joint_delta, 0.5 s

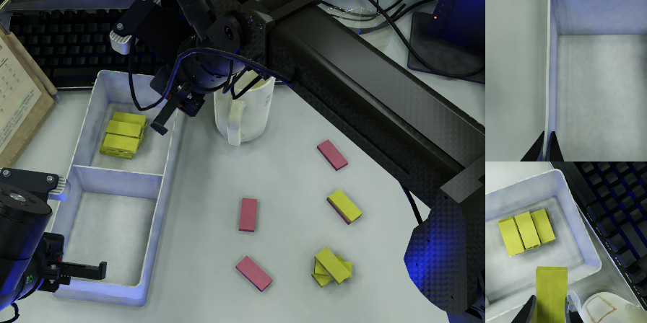R joints 37 130 124 -52 -7 -23, 444 48 130, 32 40 -86, 87 -49 9, 19. L joints -32 66 33 -21 -16 -19, 260 189 60, 56 -8 -83, -14 -99 0, 2. Camera -5 -5 711, 51 -4 -86, -1 -100 4

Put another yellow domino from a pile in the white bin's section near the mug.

R525653687486488474489 L500500500500500500498
